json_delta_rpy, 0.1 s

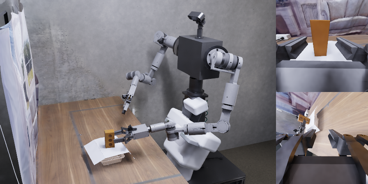R 519 22 153, 52 68 -52, 6 -64 -77, 35. L 686 335 138, 98 -15 -14, -15 -99 -1, 74. Camera 1020 1681 923, -32 -88 -34, -94 34 0

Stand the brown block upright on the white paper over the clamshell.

{"right": {"grip": 0.48}, "left": {"position": {"x": -21.1, "y": 2.4, "z": 6.3}}}
